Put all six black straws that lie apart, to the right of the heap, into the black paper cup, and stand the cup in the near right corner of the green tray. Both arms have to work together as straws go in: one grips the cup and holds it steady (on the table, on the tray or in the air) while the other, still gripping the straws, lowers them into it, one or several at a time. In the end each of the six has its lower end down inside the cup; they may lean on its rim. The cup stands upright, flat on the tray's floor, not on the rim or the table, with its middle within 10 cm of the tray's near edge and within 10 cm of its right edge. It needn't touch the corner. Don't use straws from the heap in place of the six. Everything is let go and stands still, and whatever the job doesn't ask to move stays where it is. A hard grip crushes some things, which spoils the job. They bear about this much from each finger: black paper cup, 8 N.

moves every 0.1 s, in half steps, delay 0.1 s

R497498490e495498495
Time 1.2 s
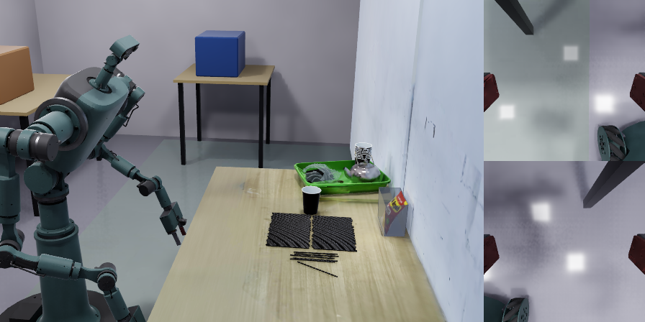C520 R425785589533594494485499401086e331694595 L432788790536593493487498401086e341689808 E500542

R485492459500506500500e485492476 L498502498
R472480421500512498500e470484453 L498502498
R461464390500516496500e457472431
R456444368500518496500e449458413
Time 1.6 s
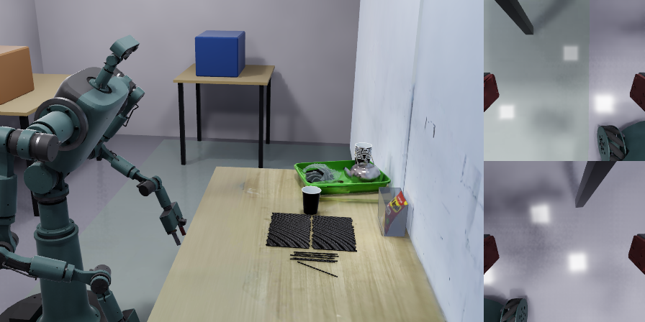C520 R422782578534594493478501402086e327691588 L432788790536593493487498401086e341689808 E500542

R461422358499516494500e448444399
R469396355499514490500e447426390
R479374372501512488500e450408387
R494354394501506488500e460394386
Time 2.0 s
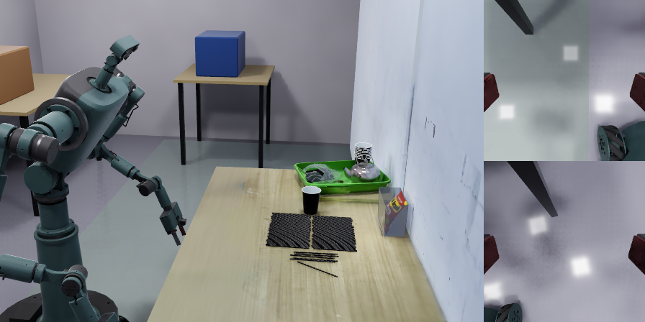C520 R415762549539591490465504406086e317678567 L432788790536593493487498401086e341689808 E500542

R507346427503498490500e473382392
R518344462505492489500e486374401
R522352497505488491500e498372414
R522368530508484497500e511378426
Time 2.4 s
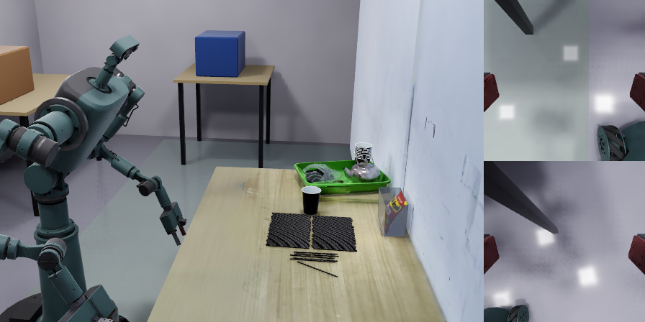C520 R418728536548588494467512406086e311653544 L432788790536593493487498401086e341689808 E500542

R522386550508482499500e525386437
R517408558508482501500e528400450
R509432559506482503500e528420464
R501454546504488503500e523440477
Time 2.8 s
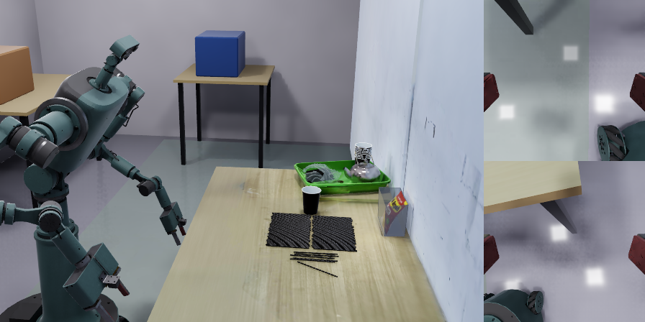C520 R422704548548587507480519404086e315631532 L432788790536593493487498401086e341689808 E500542

R499476528502492504500e515466488
R499494508e507488495
hold
R499504494
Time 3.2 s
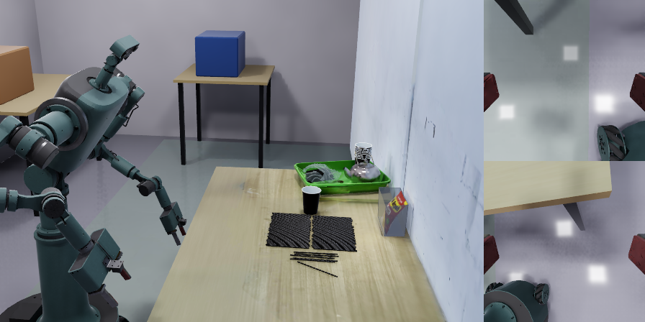C520 R422699554546588512484522404086e318623529 L432788790536593493487498401086e341689808 E500542

R499504494
R500502496
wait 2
Le500500500
L502496500498500502500e502500500
L506490499494500503500e504502500
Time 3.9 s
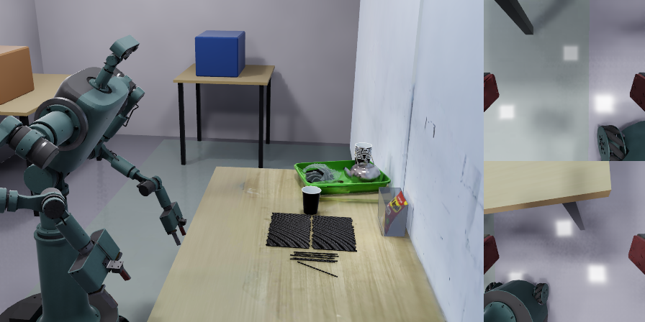C520 R422699554546588512484522404086e318623529 L431788790535593493487498401086e341689808 E500542

L510482497492500503500e506502499
L511476491491500505500e510504499
L514470484487502506500e512506501
L516462478482506504500e514506500
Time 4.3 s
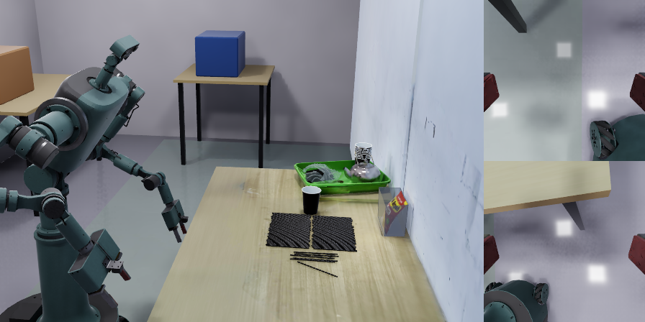C520 R422699554546588512484522404086e318623529 L433784789532594487486491401086e342690808 E500542

L518452468478508503500e514506498
L519442457474512503500e516506498
L520430449472518499500e518508500
L521418443469522494500e516506500
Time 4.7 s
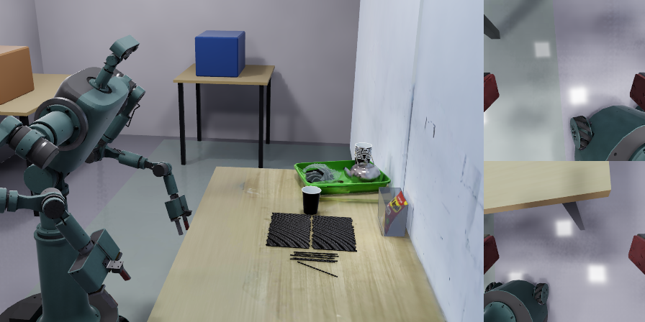C520 R422699554546588512484522404086e318623529 L437773781527591468478474406086e345691808 E500542

L519406437469524490500e516506498
L516394434468528486500e516506498
L512386432468532482500e518506498
L504380435467534478500e518506498
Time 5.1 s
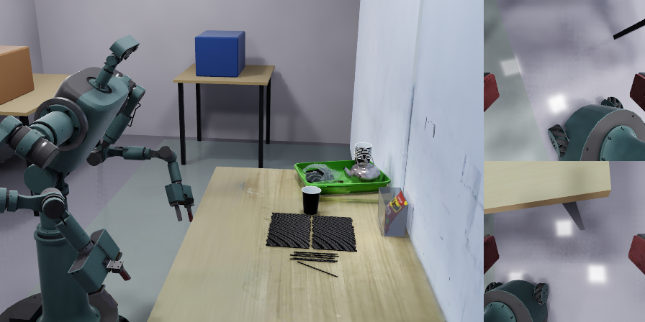C520 R422699554546588512484522404086e318623529 L440751767525577442457456422086e348692808 E500542

L497376440469536474500e516506498
L490376447472536471500e516504500
L482382454474534469500e514504500
L475390461476534469500e512504499
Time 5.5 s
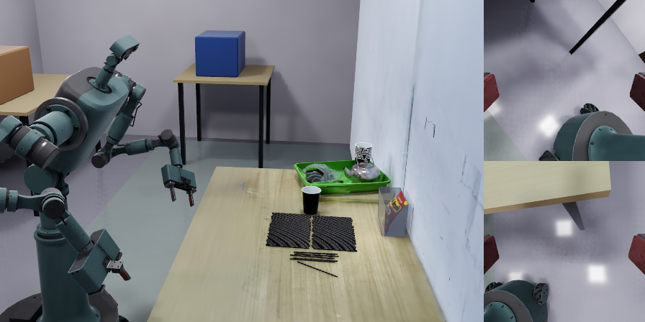C520 R422699554546588512484521404086e318623529 L439724754520557420429453449086e352694808 E500542

L472404469481530472500e514504498
L475420477485524474500e510502499
L476434481487520477500e508502499
L480454488490516485500e508502499
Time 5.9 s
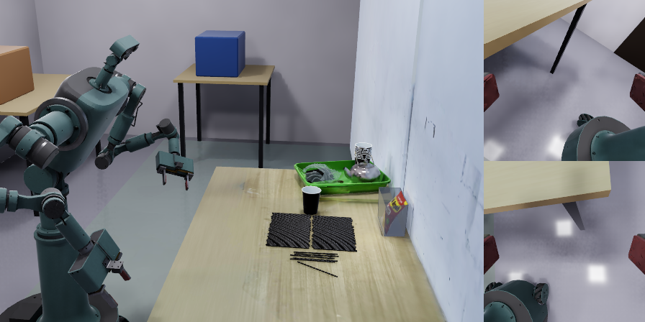C520 R422699554546588512484521404086e318623529 L433705748512541410411465472086e354694807 E500542

L489476495495508493500e506502499
L498492498e500500500
hold
hold
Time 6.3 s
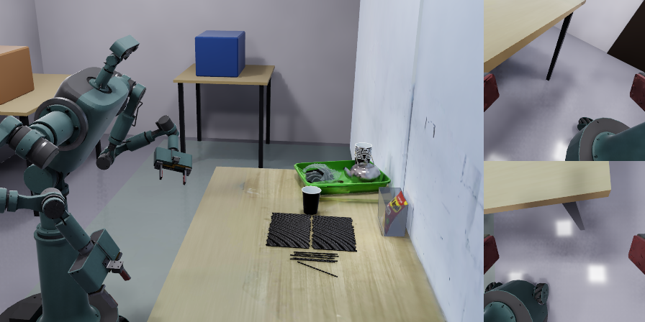C520 R422699554546588512484521404086e319623529 L431700747509538408408469478086e355694807 E500542

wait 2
B505500501
B510500503
B515500504
B518500504
B519500505
B519500505
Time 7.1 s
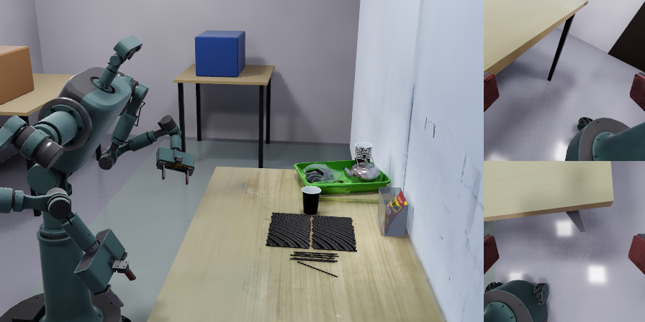C520 R427699554546588512484521404086e323623529 L434700747510538408408469477086e358694807 E500542

B519500505
B519500505
B519499505
B518499506
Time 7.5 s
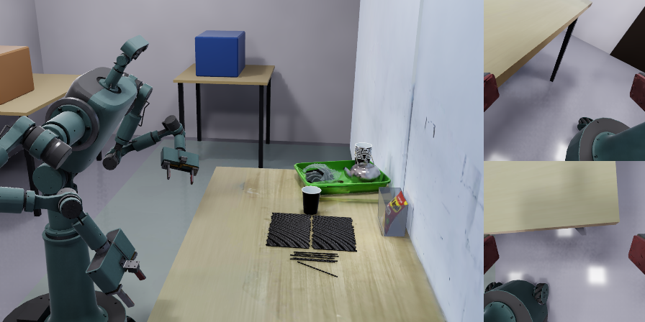C520 R433699554546588513485521403086e329623528 L439700747511538408408469476086e362694807 E500542

B518500505
B518500505
B519500505
B519499505
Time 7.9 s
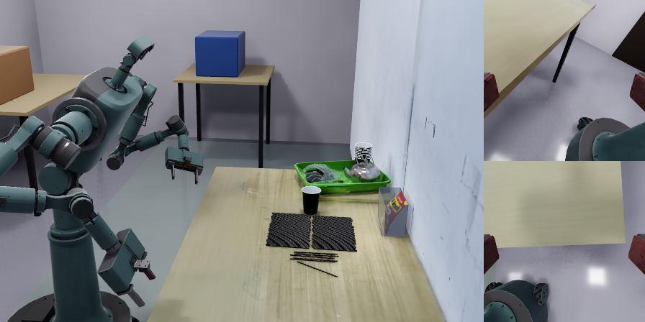C520 R440699555546588513486521403086e336623528 L444700748512538408408469476086e366694807 E500542

B519499505
B519500505
B519500505
B519500506
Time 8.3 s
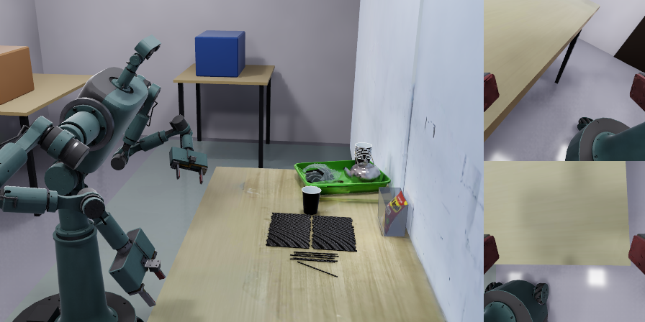C520 R446699556546588513487521403086e343623527 L448700749512538408409469475086e370694806 E500542

B519500506
B519500506
B519500505
B519500505
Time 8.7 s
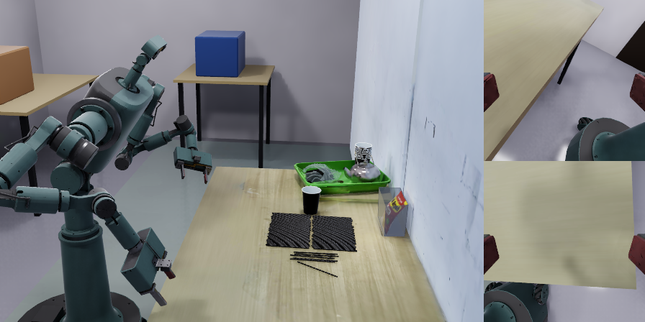C520 R453699556546588514488521403086e350623527 L453700749513538408409469474086e374694806 E500542

B518500505
B518500505
B518500505
B519501505
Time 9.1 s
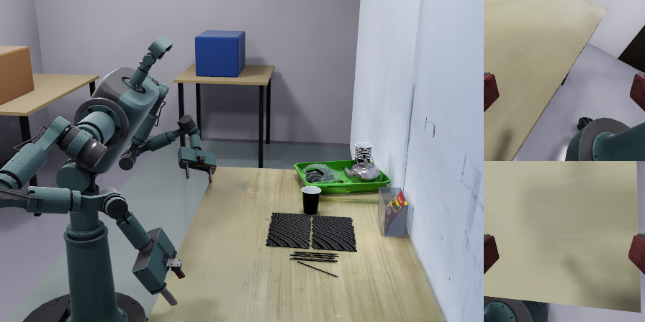C520 R459699557546588514489521403086e357623526 L458700750514538409409469473086e378694806 E500542

B519501505
B519501505
B519501506
B519500506
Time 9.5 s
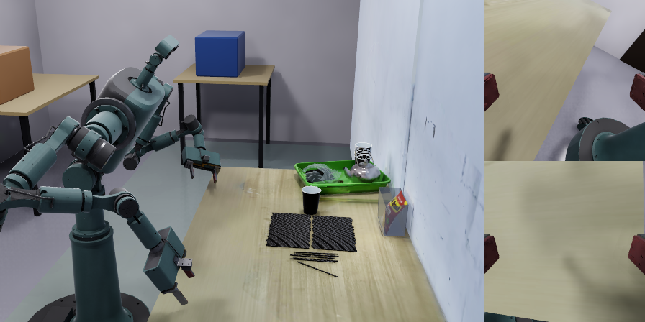C520 R466699557545588515490521403086e364623526 L462700750515538409409469472086e382694806 E500542

B519500505
B519500505
B519501505
B519501505
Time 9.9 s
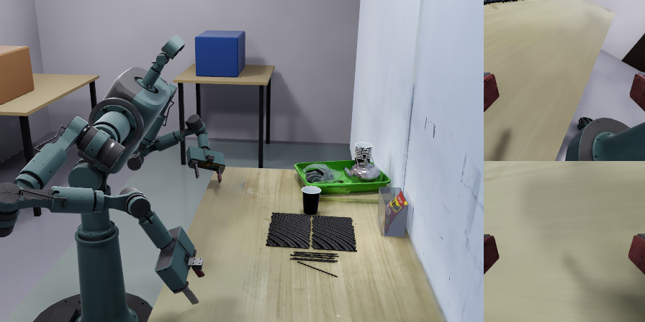C520 R473699558545588515491521403086e371623526 L467700751516538409410469471086e386694806 E500542

B519501505
B519501506
B519500505
B519500505
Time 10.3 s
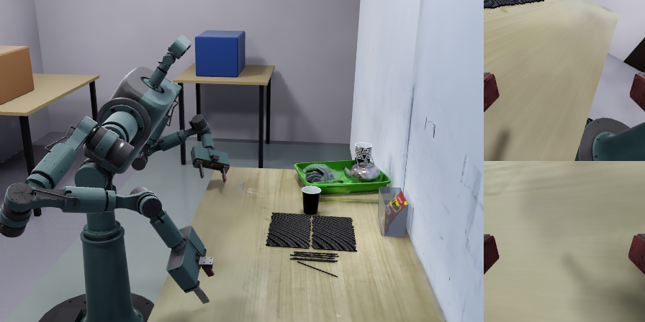C520 R479699559545588516492521403086e378623526 L471700752517538409410469470086e390694806 E500542

B519500506
B519501505
B518501505
B518501506
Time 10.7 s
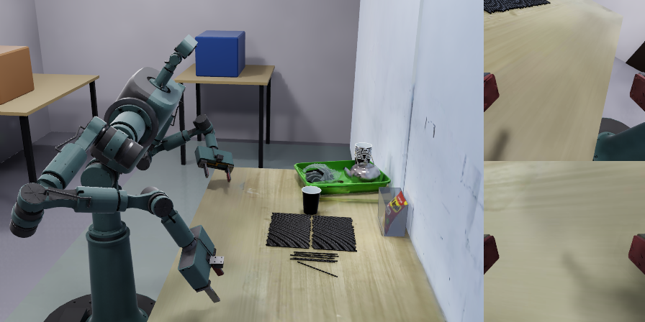C520 R486699560545588516493521403086e385623526 L476700753518538409410469469086e394694806 E500542

B518500506
B519500505
B519500505
B519501505
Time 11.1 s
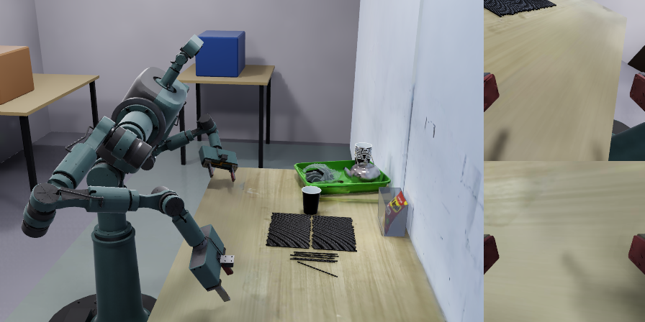C520 R492699561545588517494521403086e391623526 L480700754519538409411469468086e398694806 E500542

B519501505
B519501506
B519500506
B519500505
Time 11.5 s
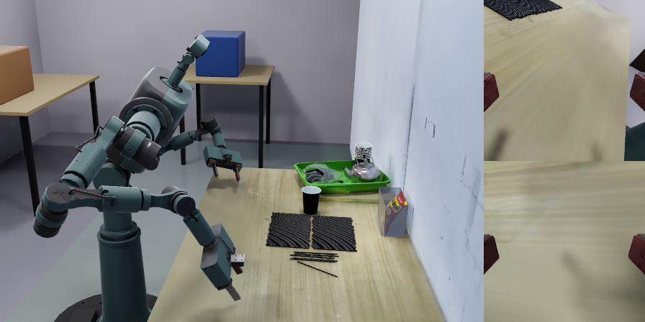C520 R499699563545588517495521402086e398623526 L485700755520538410411469467086e402694806 E500542

B519500505
B519501505
B519501505
B519501505
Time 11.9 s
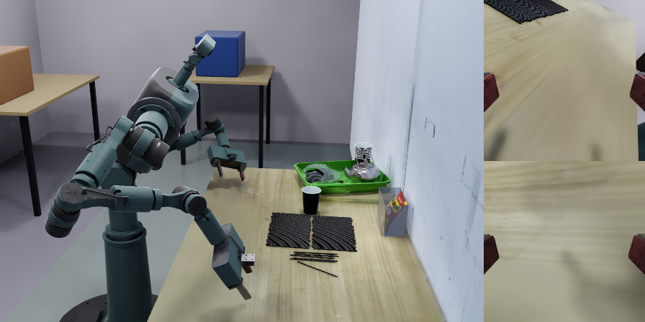C520 R505699564544588518496521402086e405623526 L490700756521538410411469466086e407694806 E500542

B519500505
B519500505
B519500506
B519501506
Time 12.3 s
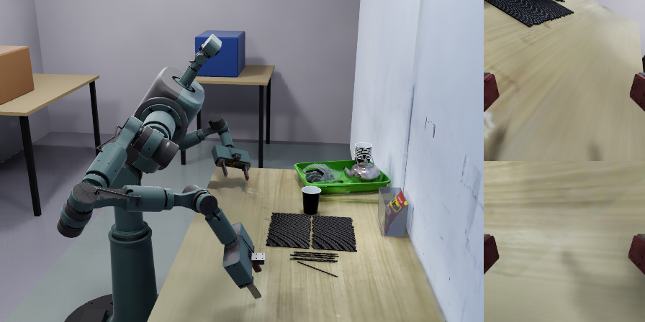C520 R512699565544588518497521402086e412623526 L494700757522538410412469466086e411694807 E500542

B519501505
B519501505
B514500504
B509500502
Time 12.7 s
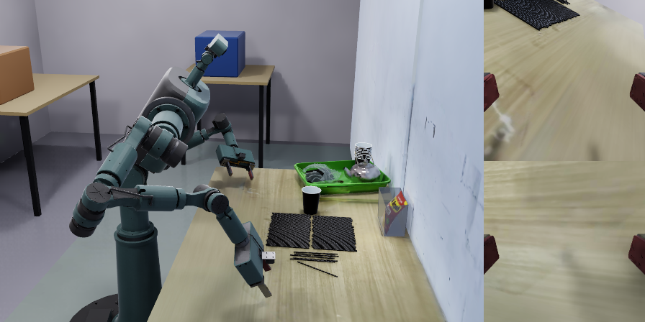C520 R518699566544588519498521402086e419623527 L499700758523538410412469465086e414694807 E500542

hold
hold
hold
hold
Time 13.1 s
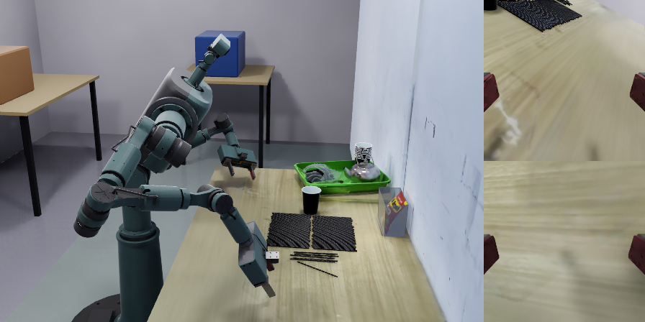C520 R520699566544588519498521402086e421623527 L500700758523538410412469464086e417695807 E500542

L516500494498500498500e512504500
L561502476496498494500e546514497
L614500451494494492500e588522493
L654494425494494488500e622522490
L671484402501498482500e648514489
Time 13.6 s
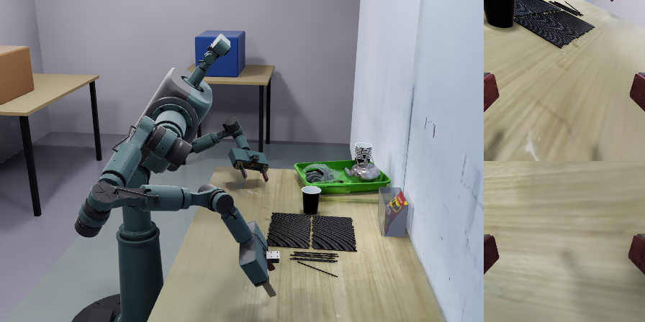C520 R521699567544588519499521402086e421623527 L518700751527534410412472463086e429697806 E500542

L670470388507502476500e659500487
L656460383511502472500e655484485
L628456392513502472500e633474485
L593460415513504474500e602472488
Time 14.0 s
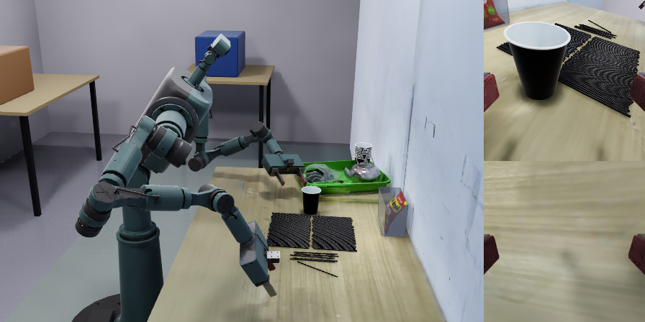C520 R521699567544588519499521402086e422623527 L552695728533534412408489462086e459697804 E500542

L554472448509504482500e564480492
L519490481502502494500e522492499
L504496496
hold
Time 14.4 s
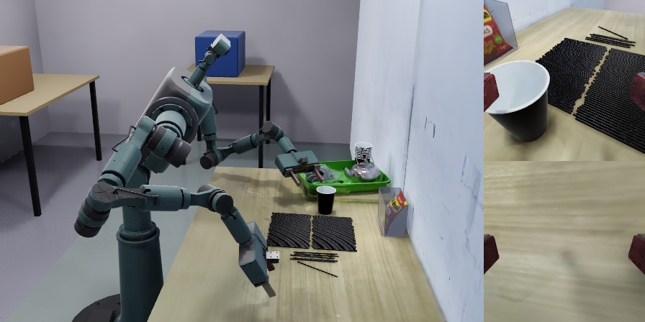C520 R520699567544588519498521402086e421623527 L562690718535534413407500463086e473693802 E500542

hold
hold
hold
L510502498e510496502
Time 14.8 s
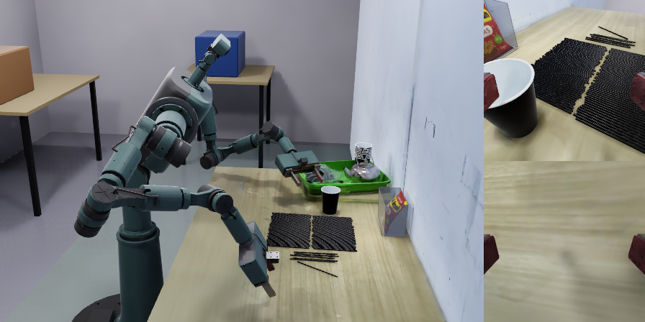C520 R520699567544588519498521402086e421623527 L562690718535534413407500463086e473693802 E500542

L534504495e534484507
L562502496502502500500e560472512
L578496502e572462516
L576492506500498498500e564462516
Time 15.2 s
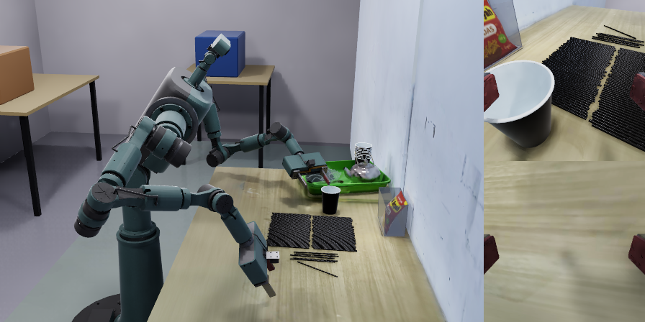C520 R520699567544588519499521402086e421623527 L571691717533535412407500464086e480690803 E500542

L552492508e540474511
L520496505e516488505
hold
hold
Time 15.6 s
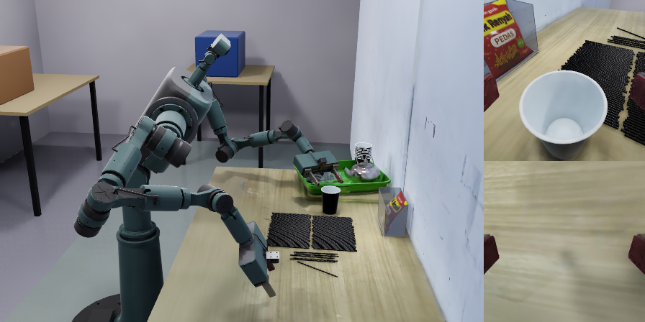C520 R520699567544588519499521402086e421623527 L580690718535535413407501463086e488685805 E500542

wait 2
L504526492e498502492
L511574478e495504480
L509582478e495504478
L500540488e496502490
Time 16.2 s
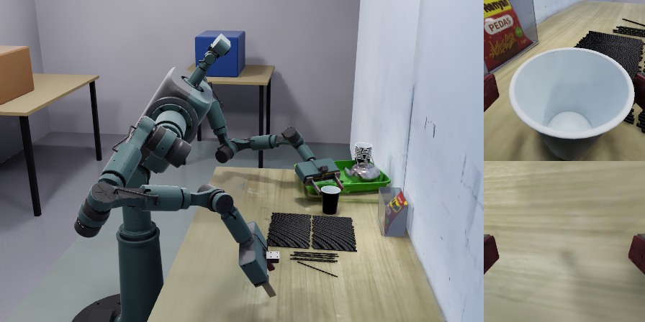C520 R520699567544588519499521402086e421623527 L581700716535535413407501463086e488685804 E500542

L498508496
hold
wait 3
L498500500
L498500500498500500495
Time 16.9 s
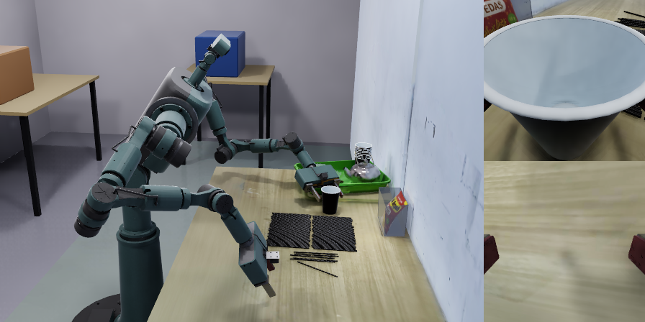C520 R520699567544588519499521402086e421623527 L581704715535535413407501463086e487685803 E500542

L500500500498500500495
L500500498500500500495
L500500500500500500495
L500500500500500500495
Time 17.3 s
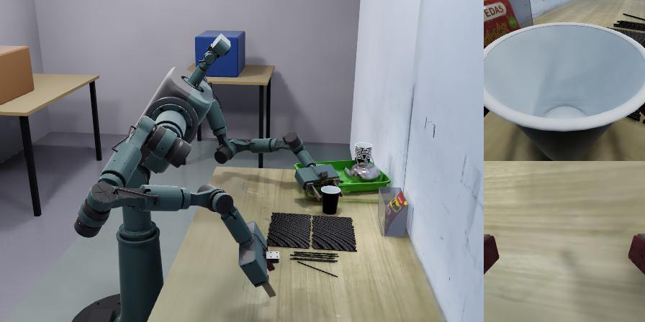C520 R520699567544588519499521402086e421623527 L581703715535534413407501463080e487685802 E500542

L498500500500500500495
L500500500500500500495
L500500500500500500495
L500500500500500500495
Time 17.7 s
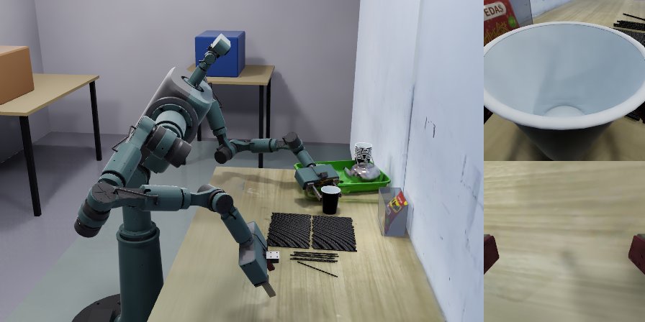C520 R520699567544588519499521402086e421623527 L581703715535535413407501463074e487685802 E500542

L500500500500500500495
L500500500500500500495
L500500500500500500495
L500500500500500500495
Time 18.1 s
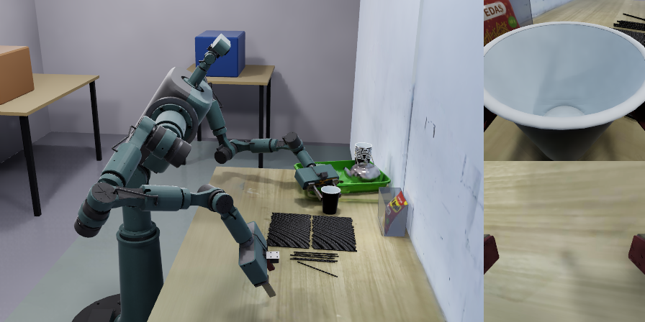C520 R520699567544588519499521402086e421623527 L581703715535535413407501463068e487685802 E500542

hold
hold
hold
L500500500500500500509
hold
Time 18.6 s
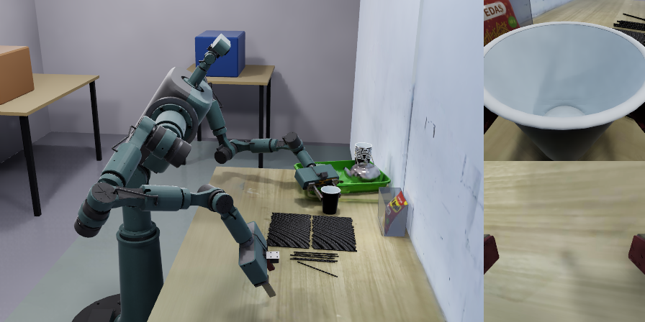C520 R520699567544588519499521402086e421623527 L581703715535534413407501463067e487685802 E500542

hold
hold
R500500496498502500500e500498500
R501496482496504502500e508482496
R505488464492506506500e520458491
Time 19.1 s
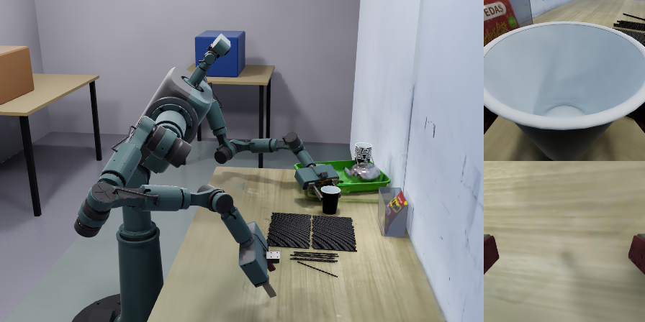C520 R521699565544588517498520402086e422622526 L581703715535535413407501463067e487685802 E500542

R510480450488508510500e536436487
R518472443484510511500e550420488
R530464441480510511500e566408492
R542456451480508509500e582402499
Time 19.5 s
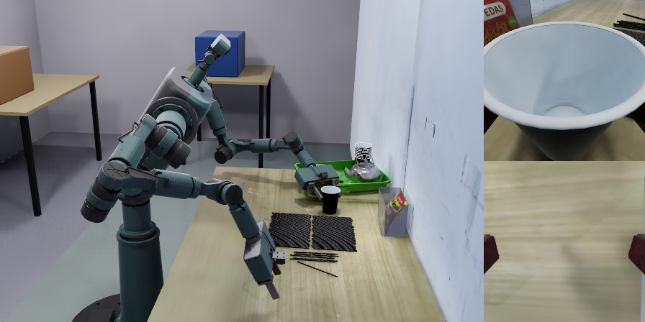C520 R524694555539592505490510401086e431608524 L581703715535534413407501463067e487685802 E500542

R555452468480508507500e596400509
R568452490480506507500e615404520
R579458520484504508500e629414534
R587466549488502506500e639428548
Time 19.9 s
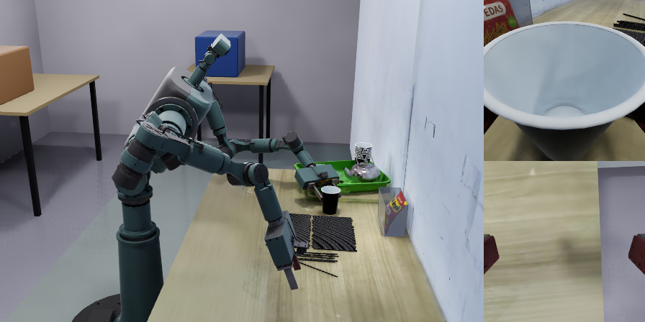C520 R536684549533594489483495402086e453588527 L581703715535534413407501463067e487685802 E500542

R590478581490498504500e642444560
R585494611494496504500e644462572
R576508634500496504500e640480580
R561522654504494506500e631496588
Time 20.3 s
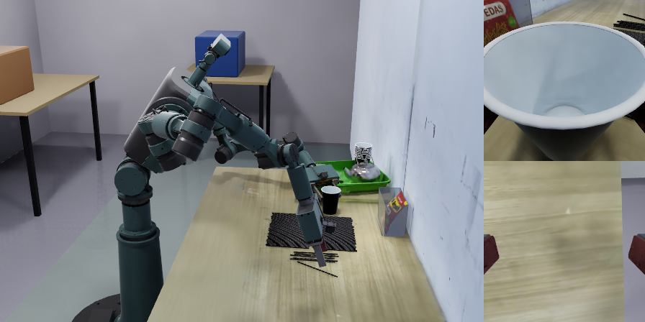C520 R555680568530594484483489402086e483577540 L581703715535534413407501463067e488685802 E500542

R543530663508494506500e617508590
R523536665510494506500e601520587
R507536656510494508500e586526583
R494534640510496510500e570528574
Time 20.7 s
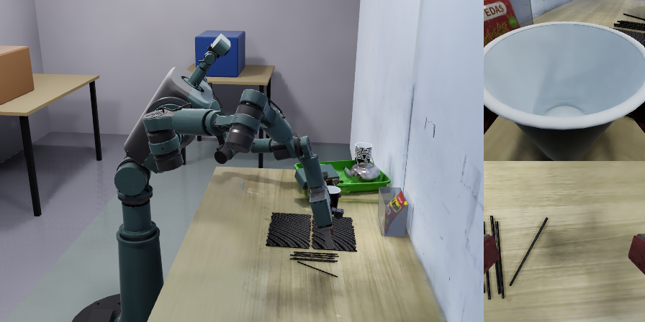C520 R563687603526596491487494401086e507579559 L581703715535534413407501463067e487685803 E500542

R486528618510496508500e552524562
R485522586508498506500e535520545
R490512550e519512527
R495504518e508504508
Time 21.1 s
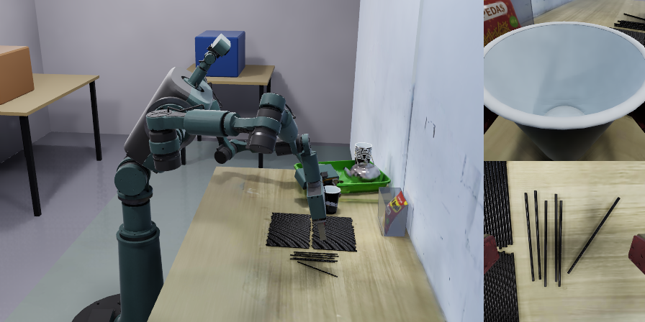C520 R561692625521598497489499401086e517583571 L581703715535534413407501463067e487685803 E500542

hold
hold
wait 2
R502512502502500504500e506508504
R502536506502502512500e517524519
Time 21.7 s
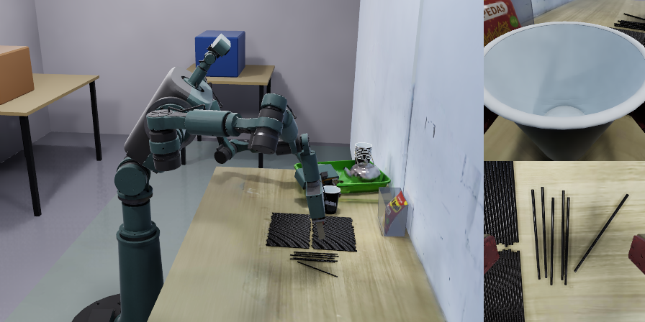C520 R561693626520598497489500401086e519585573 L581703715535534413407501463067e487685803 E500542

R498560514501504522500e531542535
R495572524503506526500e535552545
R491566530503506522500e531550543
R495542522504504514500e519534529
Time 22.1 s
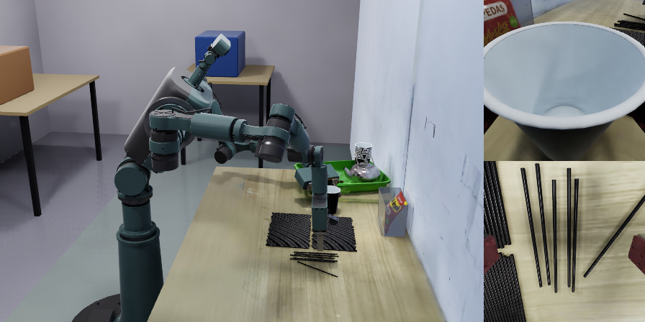C520 R560705629505600499486499401086e524592578 L581703715535534413407501463067e487685803 E500542

R496516512502500506500e508514510
hold
hold
hold
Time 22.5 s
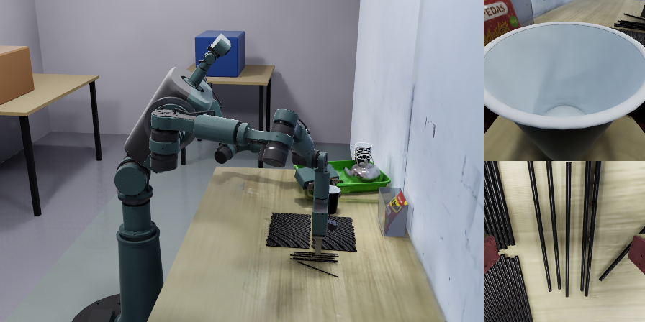C520 R559709632500600500485500401086e526597582 L581703715535534413407501463067e487685803 E500542

hold
R500512504e504508504
R502536512e510524514
R500542514e511528518
R498522506e506512508
R500504502
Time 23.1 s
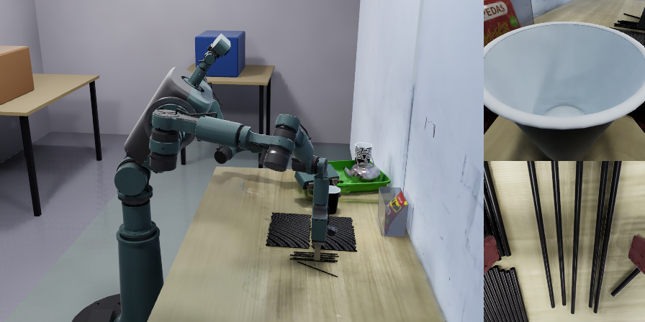C520 R559715634499600500485500401086e527600584 L581703715535534413407501463067e487685803 E500542

hold
hold
hold
R500502502500500500460
R500504504500500500460
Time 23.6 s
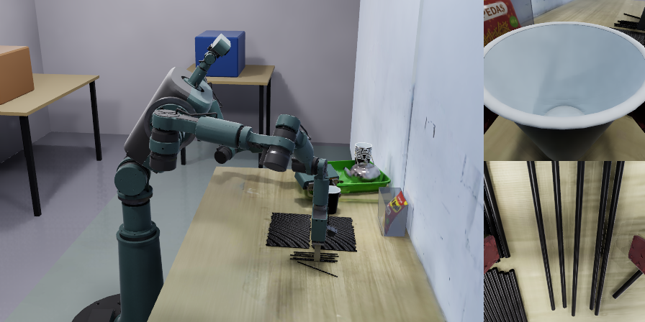C520 R559715634499600500485500401079e528600584 L581703715535534413407501463067e487685803 E500542

R502504504500500500467
R502504504500500500485
R500506504500500500493
R500506502
